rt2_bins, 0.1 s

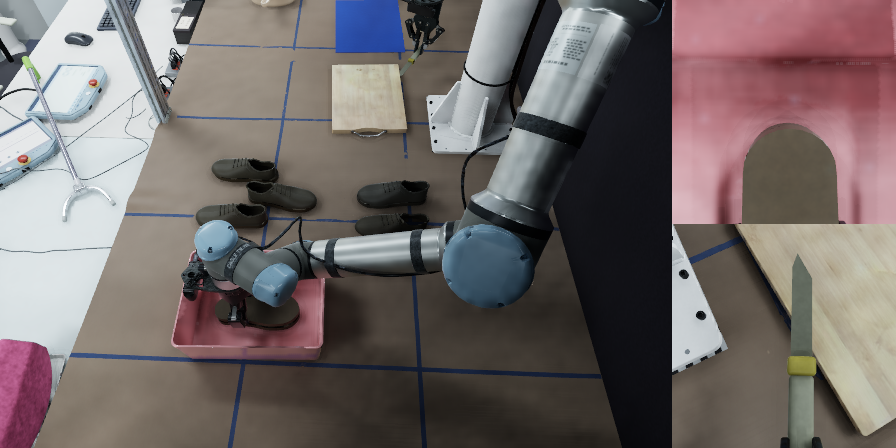R 153 -251 102, 12 23 -97, 88 -47 0, 17. L 616 681 38, -1 -1 -100, 3 -100 1, 63. Camera 382 1123 1031, 2 -57 -82, -100 -3 -1

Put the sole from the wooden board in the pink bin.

0 128 128 128 128 128 128 254 128 128 128 128 128 128 29
